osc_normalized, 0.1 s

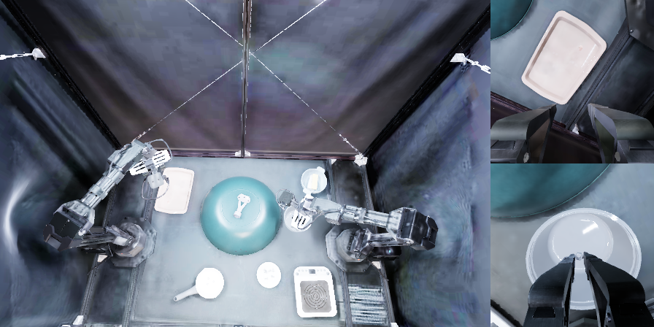R 108 -233 71, 9 14 -99, 86 -50 0, 7. L 244 350 207, 2 0 -100, -48 88 -1, 36. Camera -213 4 1236, 44 -1 -90, 2 -100 2

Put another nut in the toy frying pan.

[-0.081, 0.095, 0.039, 0.020, -0.002, 0.060, 0.93, 0.000, 0.000, 0.000, 0.000, 0.000, 0.000, -0.14]
